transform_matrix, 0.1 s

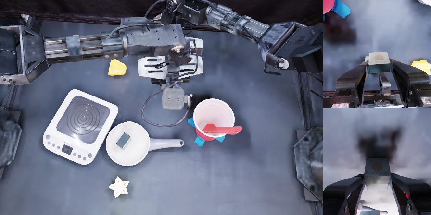R 243 -34 22, -42 -1 -91, 0 -100 1, 36. L 182 -21 84, 8 3 -100, -14 99 2, 36. Camera -173 -16 761, 38 1 -92, 6 -100 2
right matrix: 0.906 -0.003 -0.423 0.243 -0.008 -1.000 -0.010 -0.034 -0.423 0.012 -0.906 0.022; gripper: 0.036
left matrix: -0.988 -0.138 0.076 0.182 -0.136 0.990 0.029 -0.021 -0.079 0.019 -0.997 0.084; gripper: 0.036

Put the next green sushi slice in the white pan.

right matrix: 0.906 -0.002 -0.424 0.243 -0.007 -1.000 -0.009 -0.034 -0.424 0.012 -0.905 0.023; gripper: 0.000
left matrix: -0.951 -0.300 0.079 0.142 -0.299 0.954 0.031 -0.004 -0.085 0.005 -0.996 0.098; gripper: 0.000
